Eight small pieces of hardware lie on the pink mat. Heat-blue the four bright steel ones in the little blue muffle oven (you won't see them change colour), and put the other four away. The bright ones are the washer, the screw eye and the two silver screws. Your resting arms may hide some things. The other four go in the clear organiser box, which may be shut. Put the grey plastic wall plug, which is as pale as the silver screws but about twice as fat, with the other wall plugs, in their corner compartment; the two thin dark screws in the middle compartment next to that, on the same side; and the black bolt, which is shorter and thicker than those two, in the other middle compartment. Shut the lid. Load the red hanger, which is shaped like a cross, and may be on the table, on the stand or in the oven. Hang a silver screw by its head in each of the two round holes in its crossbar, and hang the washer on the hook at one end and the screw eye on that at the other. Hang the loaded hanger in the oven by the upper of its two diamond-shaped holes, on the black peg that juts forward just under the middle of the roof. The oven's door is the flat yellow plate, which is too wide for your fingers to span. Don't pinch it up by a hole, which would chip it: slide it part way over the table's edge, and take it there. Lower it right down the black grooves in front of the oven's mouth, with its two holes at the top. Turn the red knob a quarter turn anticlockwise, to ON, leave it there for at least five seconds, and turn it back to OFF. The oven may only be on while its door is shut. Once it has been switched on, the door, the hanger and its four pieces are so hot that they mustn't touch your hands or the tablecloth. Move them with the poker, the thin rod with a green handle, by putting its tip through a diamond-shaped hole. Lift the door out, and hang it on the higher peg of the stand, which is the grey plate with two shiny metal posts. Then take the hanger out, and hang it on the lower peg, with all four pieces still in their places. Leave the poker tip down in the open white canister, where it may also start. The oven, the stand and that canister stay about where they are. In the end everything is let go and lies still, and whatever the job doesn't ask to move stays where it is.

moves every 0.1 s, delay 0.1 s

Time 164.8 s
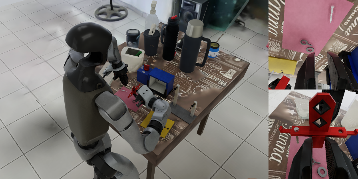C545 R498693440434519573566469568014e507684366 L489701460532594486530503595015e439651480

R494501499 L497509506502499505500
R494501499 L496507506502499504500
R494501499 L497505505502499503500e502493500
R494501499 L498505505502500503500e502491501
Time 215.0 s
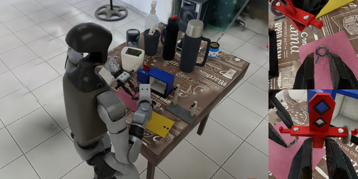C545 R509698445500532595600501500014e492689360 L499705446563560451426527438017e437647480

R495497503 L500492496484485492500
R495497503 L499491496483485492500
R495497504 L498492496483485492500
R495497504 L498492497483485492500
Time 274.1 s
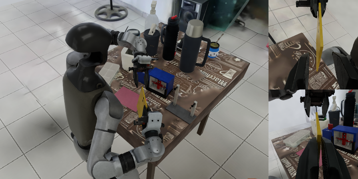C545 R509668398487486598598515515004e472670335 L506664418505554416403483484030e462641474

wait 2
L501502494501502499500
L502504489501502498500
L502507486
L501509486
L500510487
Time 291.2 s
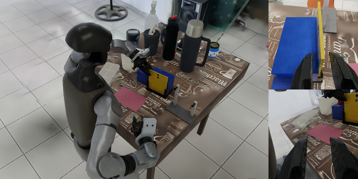C545 R501680394480505598595526518027e475656329 L520688467569552449441500419021e445655479

L483476513
L488480510504499499500
L493484508508497499500
L497489506514495500500
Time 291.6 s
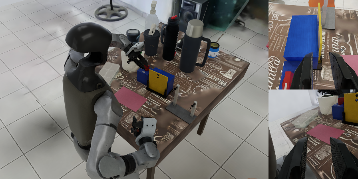C545 R501680394480505598595526518027e475656329 L515682471569553451441502419021e439651480

L499492507518493500500
L500494507521493500500
L500496507522493501500
L499496509523494500500
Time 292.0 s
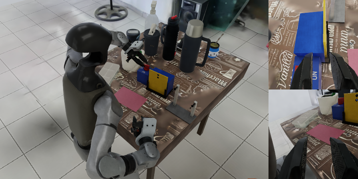C545 R501680394480505598595526518027e475656329 L514679473572562468447519417021e436646480

L498496510523494500500
L498496510523495499500
L499495510523495499500
L499495511524496498500
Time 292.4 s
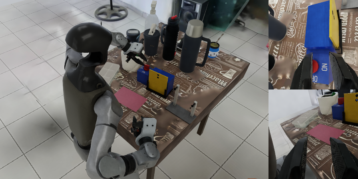C545 R501680394480505598595526518027e475656329 L513678475573567489451541423021e435643479

L499495511524496498500
L499495511524497498500
L499494511524498497500
L500495511525499497500
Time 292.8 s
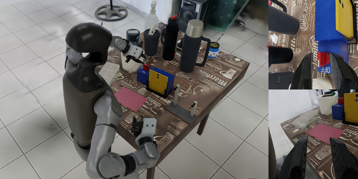C545 R501680394480505598595526518027e475656329 L513678477575566509454561436021e435642479

L500494510525500497500
L500493510525501496500
L500494510524502496500
L501494510524502496500
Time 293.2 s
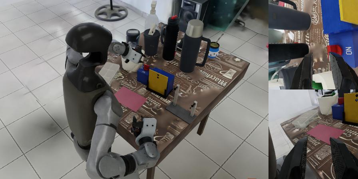C545 R501680394480505598595526518027e475656329 L512677479577559525455578456021e436642479

L501493510524503496500
L501493508524504496500
L501493508525505495500
L501493508524506495500
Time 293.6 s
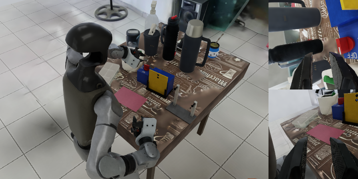C545 R501680394480505598595526518027e475656329 L512676481580548536456588481021e437642480

L501494507524508496500
L501494506523509497500
L502495504523510497500
L502495504523510497500e494504500
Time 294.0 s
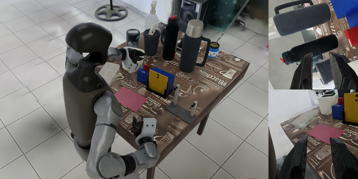C545 R501680394480505598595526518027e475656329 L512675483586535538459591509021e436642479

L501496505523510497500e493505500
L501495505522511497500
L502495503522512498500
L502498502521513499500
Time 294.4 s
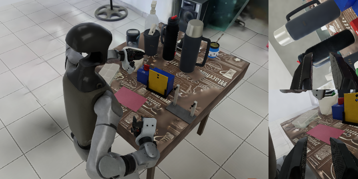C545 R501680394480505598595526518027e475656329 L513675485591523534465587536021e434643479

L502498502521514499500
L501499502521514500500
L501500502521514501500
L501501502520515502500
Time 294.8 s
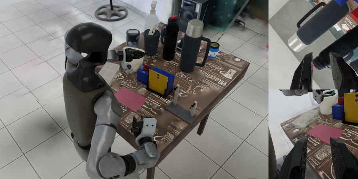C545 R501680394480505598595526518027e475656329 L513674485596515523473576560021e432642479

L501501502519515502500
L500502503519515503500
L500503502518515504500
L500503503518515505500
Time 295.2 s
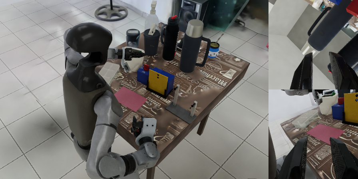C545 R501680394480505598595526518027e475656329 L514675485599514508485560579021e431641479

L500504503518515505500
L500504504517515506500
L501505503517515506500
L501505503516515507500
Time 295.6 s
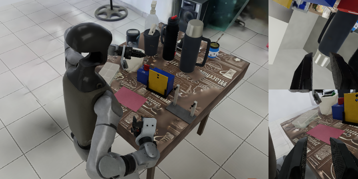C545 R501680394480505598595526518027e475656329 L514676486598519492499543590021e432640479

L500505504516515508500
L500505505516515509500
L500506505516515510500
L500506505515514511500
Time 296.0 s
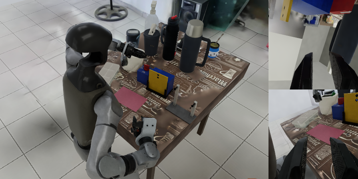C545 R501680394480505598595526518027e475656329 L515677485593530477515526595021e436639479

L499506506515513511500
L499506507514513512500
L499506507514512512500
L499505508515511513500e515497499
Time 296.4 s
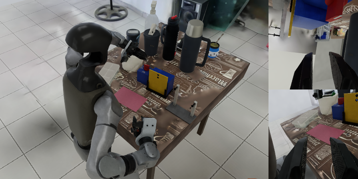C545 R501680394480505598595526518027e475656329 L515679485582546467531514594021e441637479

L499505508515511514500
L501503508514511514500
L501503508513510514500
L500501509510505509500
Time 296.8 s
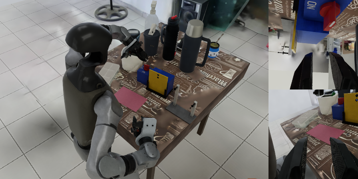C545 R501680394480505598595526518027e475656329 L515682485567564463545505589021e448635478

L499502510510504510500
L500502508511505512500
L500501508509504510500
L499500510509503510500
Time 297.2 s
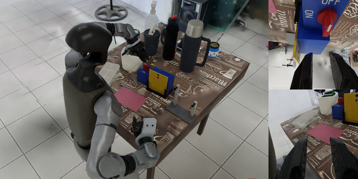C545 R501680394480505598595526518027e475656329 L516684485555575464552503586021e453634476

L499501510510503511500
L501500508511504512500
L499499511511502511500e520495489
L499498511509501508500
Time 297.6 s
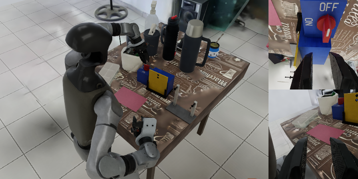C545 R501680394480505598595526518027e475656329 L516686485540586469558503581021e460634473

L499497511507500506500
L500496509505499503500
L500496508504499501500
L499496508503498500500
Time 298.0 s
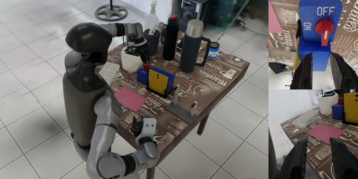C545 R501680394480505598595526518027e475656329 L516686486533590473560503580021e464633471

L500495507
L500495507
L500495507503499499500
L500494508503498499500
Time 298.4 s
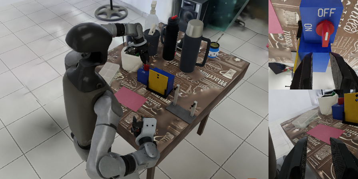C545 R501680394480505598595526518027e475656329 L515687485532591472560503580021e464633471

L501494508503498499500
L501494508503499499500
L501494508503499499500
L501495507503499499500
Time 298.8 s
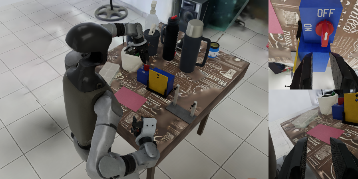C545 R501680394480505598595526518027e475656329 L515686486533591473560503580021e464633471

L500496507
L500496507
L500496507
L500496507
L500496507
L501496507
L500496507
L500495507502499499500
L500496507502499499500
L501496507503498499500
L501496507503498499500
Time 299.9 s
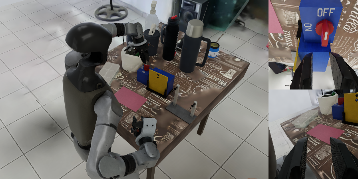C545 R501680394480505598595526518027e475656329 L515686486532590472560503580021e464633471

L500495507503498499500
L500494507503499499500
L501495507
L501495507
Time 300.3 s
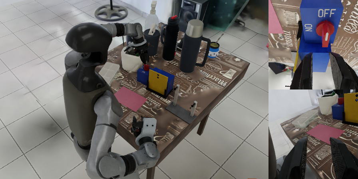C545 R501680394480505598595526518027e475656329 L515686485532591472560503580021e464633471

L501494508503498499500
L501495507
L501495507
L501495507
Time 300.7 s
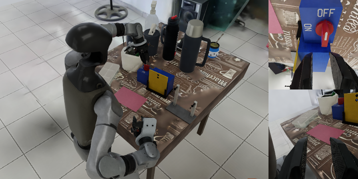C545 R501680394480505598595526518027e475656329 L515686486532591473560503580021e464633471

L501495507
L501495507
L501495507
L501495507
L501495507
L501495507
L501495507
L501495507
L501496506
L501497503
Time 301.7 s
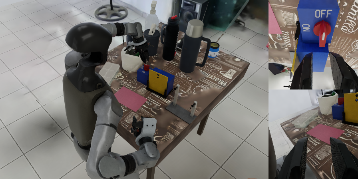C545 R501680394480505598595526518027e475656329 L515686487533591474559502581021e464633471

L500498502
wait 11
L501503499
L502506498
L502509498
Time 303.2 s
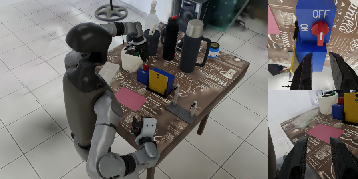C545 R501680394480505598595526518027e475656329 L515685487533591475558500581021e464633471

L502510497
L502509497
L502508496499501500500
L502507497
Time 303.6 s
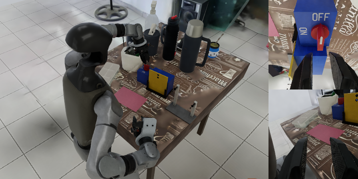C545 R501680394480505598595526518027e475656329 L516688487533591476559500581021e465634471

L502507497
L502507498
L502506498
L502506498
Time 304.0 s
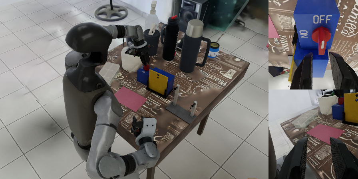C545 R501680394480505598595526518027e475656329 L516690487533591475559501581021e465635471

L502505498
L502506498
L502506498
L501507499
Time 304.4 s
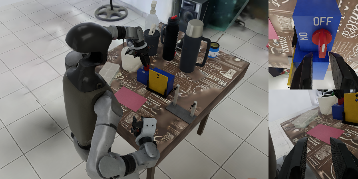C545 R501680394480505598595526518027e475656329 L516691487533591475559501581021e465636471

L501507499
L501505498499501500486
L502502498499500500486
L501501499499500500493
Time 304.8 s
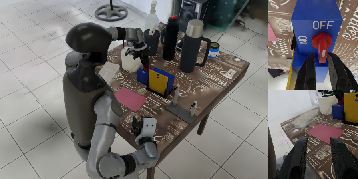C545 R501680394480505598595526518027e475656329 L516693487533591475559501580012e466637471

L501501499
L501501499
L501501499
L501501499
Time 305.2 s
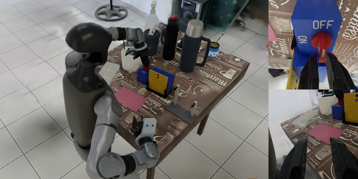C545 R501680394480505598595526518027e475656329 L516693487532591475559501580009e466637471

L501501499
L501501499500495499500
L501501499500490499500
L501502499500484500500
L501501499500480500500
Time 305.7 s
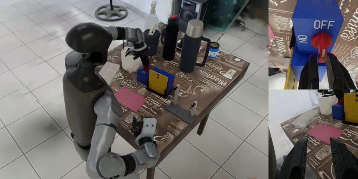C545 R501680394480505598595526518027e475656329 L516693487535591477553501585009e465636471

L501501499500478500500
L500502499500478500500
L500501499499478501500
L500501499499478501500
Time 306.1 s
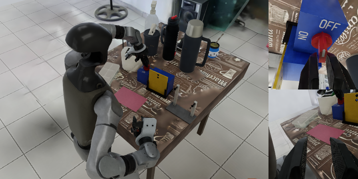C545 R501680394480505598595526518027e475656329 L517693487540591488529500596009e463632471

L500501499500477501500
L500501499500478500500
L499501499500478500500
L500501499500478500500
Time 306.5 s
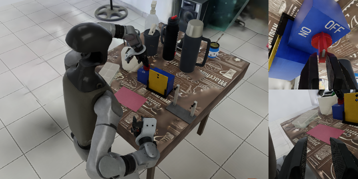C545 R501680394480505598595526518027e475656329 L517693487541591499502500600009e463631471

L499501499499478500500
L499501499499478500500
L499501499499478500500
L499501499499477501500
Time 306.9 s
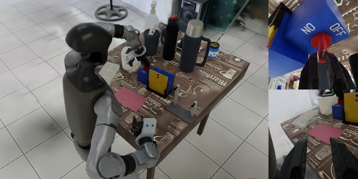C545 R501680394480505598595526518027e475656329 L517693487540591511475500597009e462631471

L499501499499477501500
L499501499500477500500
L499501499500478500500
L499501499500478500500
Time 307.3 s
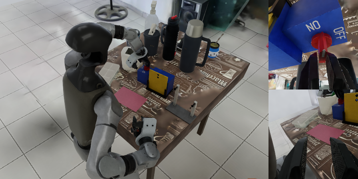C545 R501680394480505598595526518027e475656329 L517693488535591522449499586009e462632471

L499501499499479500500e500508503
L499501499499480500500e501509503
L500500499499483500500
L499501499500485500500
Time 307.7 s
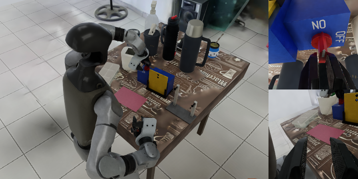C545 R501680394480505598595526518027e475656329 L516693488529591530430499571009e463633472

L499501499500488500500
L499501499500491500500
L499501499500495501500
hold
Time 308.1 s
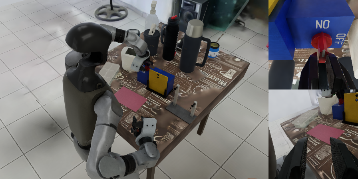C545 R501680394480505598595526518027e475656329 L516693488525591533420499561009e463634472

hold
hold
hold
hold
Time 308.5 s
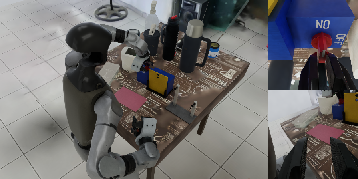C545 R501680394480505598595526518027e475656329 L516693488524591534420499560009e463634472

hold
hold
hold
hold
